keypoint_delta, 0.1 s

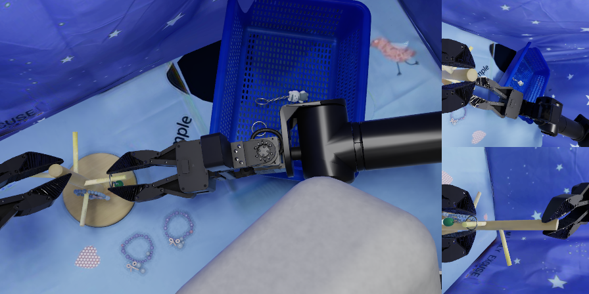R -173 859 118, -97 21 -11, -12 -1 99, 22. L -229 746 115, 68 59 45, 54 2 -84, 19. Camera 1012, 0 98 20, 100 0 0

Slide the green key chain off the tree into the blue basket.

R523494503498498511501498489 L500500500490500516510500484
